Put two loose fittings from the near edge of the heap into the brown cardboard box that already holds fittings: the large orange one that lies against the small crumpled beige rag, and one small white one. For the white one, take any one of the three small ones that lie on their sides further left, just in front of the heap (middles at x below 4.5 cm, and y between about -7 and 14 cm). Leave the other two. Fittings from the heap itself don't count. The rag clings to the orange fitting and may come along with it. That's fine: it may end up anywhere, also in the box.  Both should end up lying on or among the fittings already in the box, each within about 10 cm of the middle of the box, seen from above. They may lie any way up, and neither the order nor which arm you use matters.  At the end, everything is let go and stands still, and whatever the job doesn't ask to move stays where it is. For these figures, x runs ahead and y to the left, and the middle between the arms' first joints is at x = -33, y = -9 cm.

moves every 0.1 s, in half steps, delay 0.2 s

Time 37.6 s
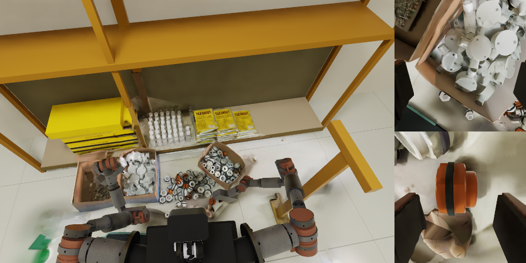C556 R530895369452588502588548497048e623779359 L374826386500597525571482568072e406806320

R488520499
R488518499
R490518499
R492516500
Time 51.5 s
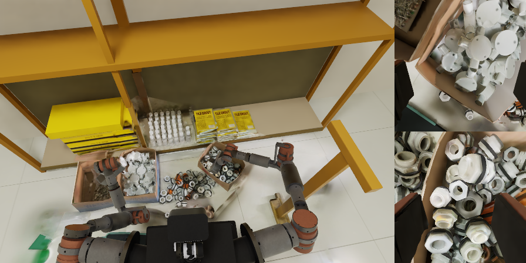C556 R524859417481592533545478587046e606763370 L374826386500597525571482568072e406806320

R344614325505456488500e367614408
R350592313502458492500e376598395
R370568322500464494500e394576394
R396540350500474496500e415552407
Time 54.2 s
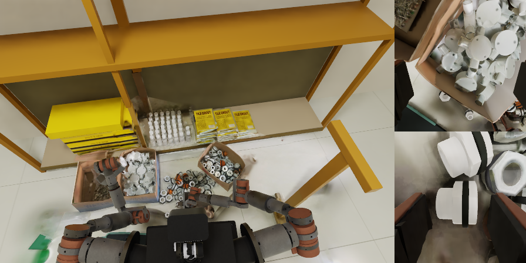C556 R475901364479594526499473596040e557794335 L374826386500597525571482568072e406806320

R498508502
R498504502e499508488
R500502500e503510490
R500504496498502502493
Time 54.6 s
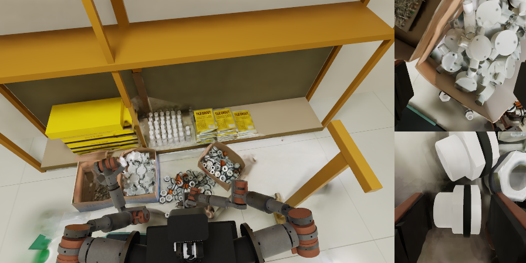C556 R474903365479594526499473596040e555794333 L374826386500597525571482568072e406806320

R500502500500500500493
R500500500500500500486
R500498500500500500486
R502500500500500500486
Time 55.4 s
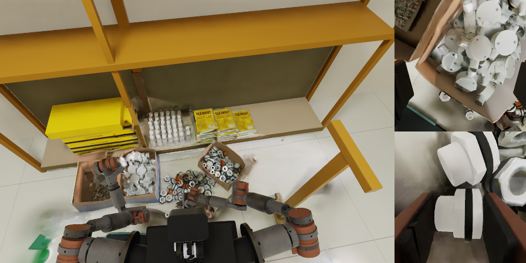C556 R473903364479594526499473596030e555795332 L374826386500597525571482568072e406806320

R504480496
R504474496
R504474496
R504476498
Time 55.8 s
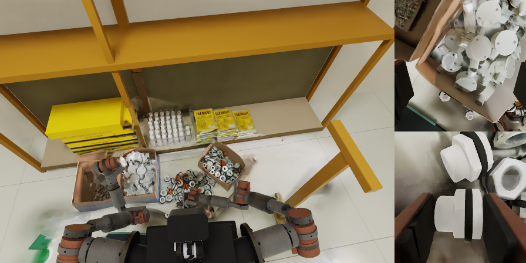C556 R474900363479594526498474596030e558796334 L374826386500597525571482568072e406806320

R502476498
R504476498
R502474500
R500474502
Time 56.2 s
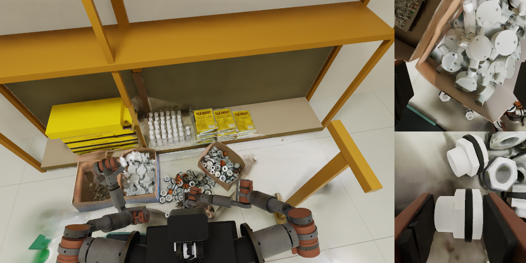C556 R475895362479594525498474597030e562796336 L374826386500597525571482568072e406806320

R500474500
R500476500e510504501
R500488502e506506496
hold
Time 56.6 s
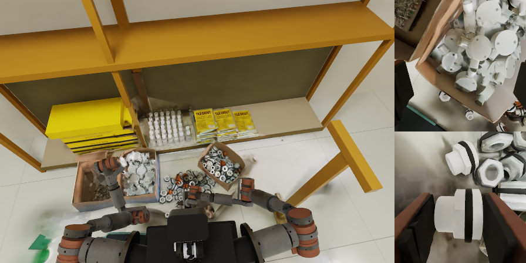C556 R475889362479594525499474597030e564796338 L374826386500597525571482568072e406806320

hold
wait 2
R515496519500504500490e509496513
R550486567498514498490e534482542
R593466627496526498490e562464576
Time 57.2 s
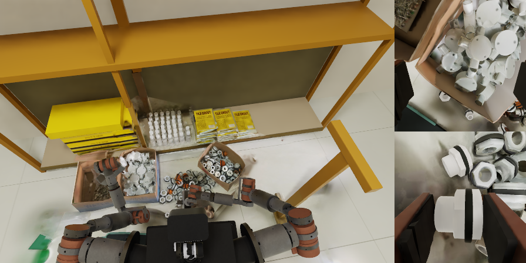C556 R475888363479594525499474597030e566796339 L374826386500597525571482568072e406806320

R625438671496536498490e587442597
R642410684496542500490e600422602
R644386682496544504490e609408594
R628378653498538508490e602410574
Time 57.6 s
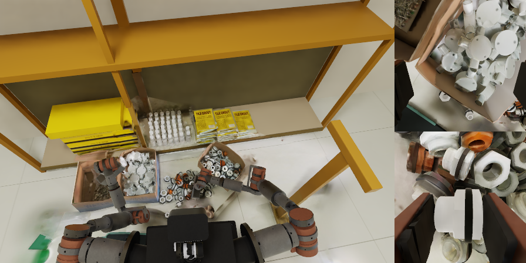C556 R497879390486596525519478596030e580787354 L374826386500597525571482568072e406806320

R604390618500530508490e585422553
R564430570500520504490e550450529
R524472529500508502490e517480511
R504494504
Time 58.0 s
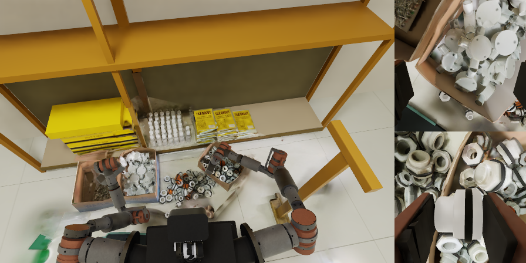C556 R521856419488596526544482588030e599771368 L374826386500597525571482568072e406806320

hold
hold
hold
hold
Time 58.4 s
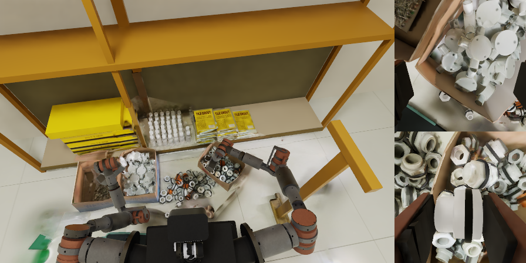C556 R522853420487596526546482587030e601769369 L374826386500597525571482568072e406806320

R504510508500502500490e496500500
R517534525498510500490e490504497
R534558542496516502490e484508497
R547568551496520502490e482510495
R550560545498520500490e482508495
R536540530500514500490e488506497
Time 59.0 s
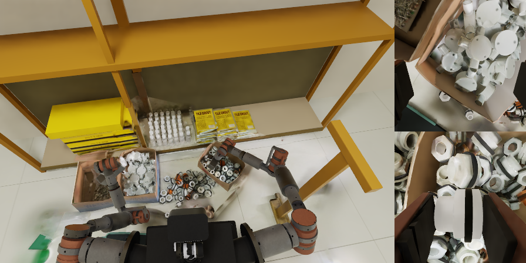C556 R528862428489596526554484583030e599770369 L374826386500597525571482568072e406806320

R513516511e494502500
R504504500
hold
hold
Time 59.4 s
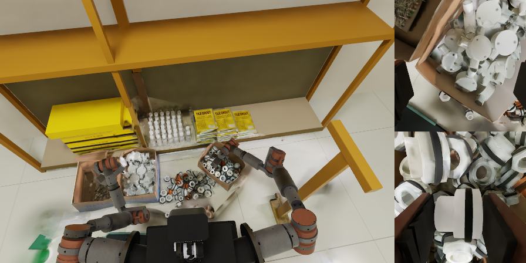C556 R534869433491596526561485578030e597771368 L374826386500597525571482568072e406806320

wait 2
R500510500
R500522500
R500524500
R498520500
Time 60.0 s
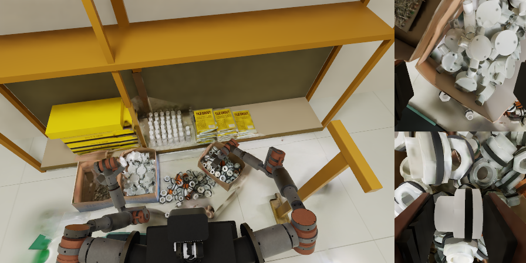C556 R534871433491596526561485578030e596771368 L374826386500597525571482568072e406806320

R498514498
R498512498
R500508500
hold
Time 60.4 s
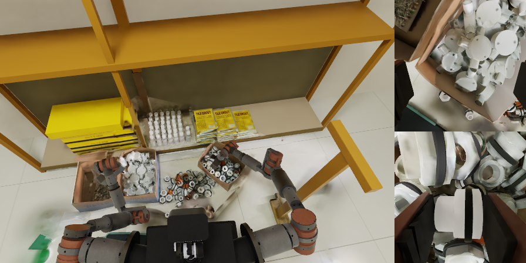C556 R534875433490596526561485578030e594773367 L374826386500597525571482568072e406806320

R500502500500500500514
R500500500500498500511
hold
hold
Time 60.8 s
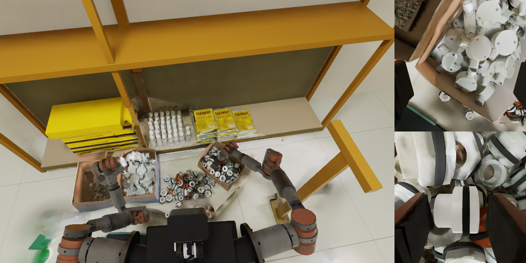C556 R534875433490596526561485578040e594773367 L374826386500597525571482568072e406806320

hold
hold
R500488500
R500476498
R500472500
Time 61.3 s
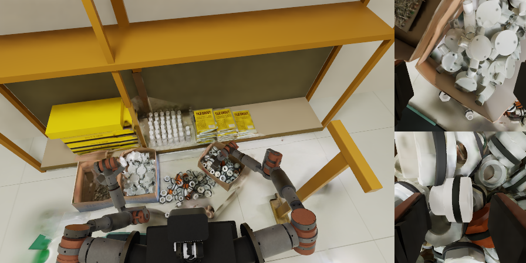C556 R533875432490596526560485579041e594773367 L374826386500597525571482568072e406806320

R502476500
R502476498
R502474498
R502472498
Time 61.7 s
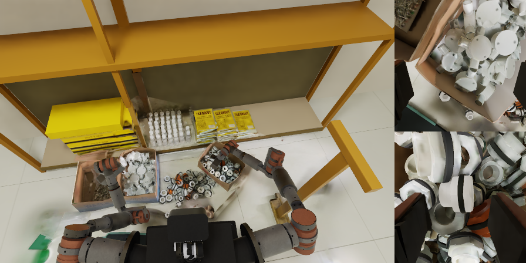C556 R533870431490596525560485579041e597771368 L374826386500597525571482568072e406806320

R502476498
R502478496500502500512
R502476492500502500512
R500474492
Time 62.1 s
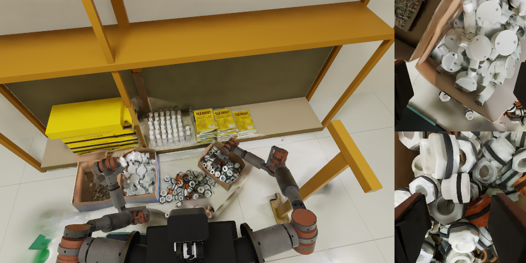C556 R534865430490596525560485579045e600769369 L374826386500597525571482568072e406806320

R502478494
R505478490500500500513
R505478486500500500513
R503478486
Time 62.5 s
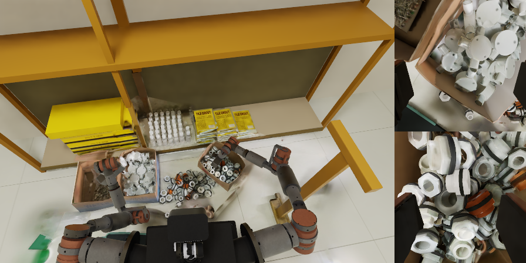C556 R534860428490596525560485579058e604767370 L374826386500597525571482568072e406806320

R503480488
R503480488500500500506
R505478484500500500506
R505480484
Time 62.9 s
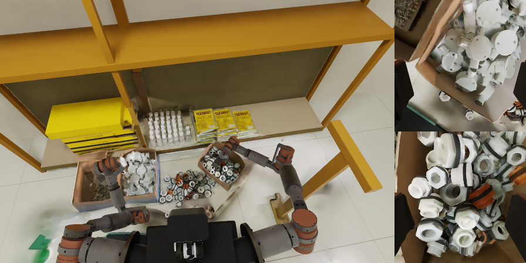C556 R535855425490596525560485579068e607765371 L374826386500597525571482568072e406806320

R503482486
R502490492
hold
hold
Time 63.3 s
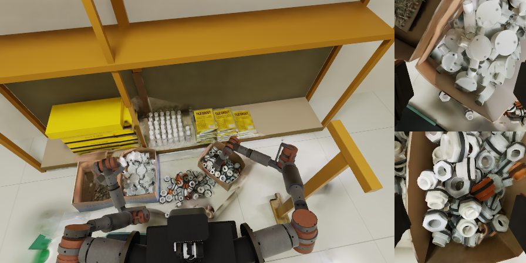C556 R535851422490596525560485579071e610763371 L374826386500597525571482568072e406806320

hold
hold
hold
hold
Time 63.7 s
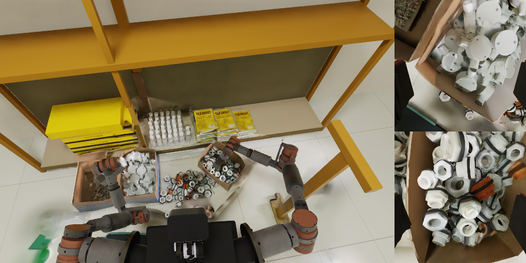C556 R535851422490596525560485579071e611763371 L374826386500597525571482568072e406806320

hold
hold
hold
hold
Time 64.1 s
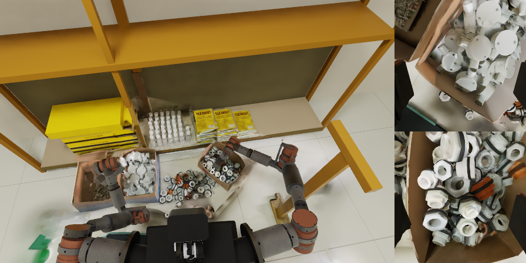C556 R535851422490596525560485579071e611763371 L374826386500597525571482568072e406806320

hold
hold
hold
hold
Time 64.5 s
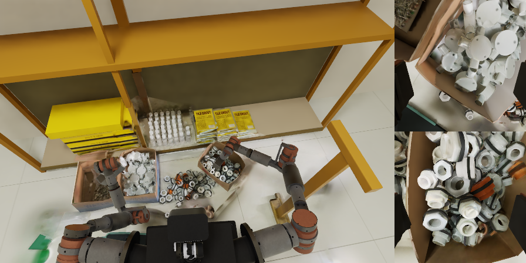C556 R535851422490596525560485579071e611763371 L374826386500597525571482568072e406806320

done
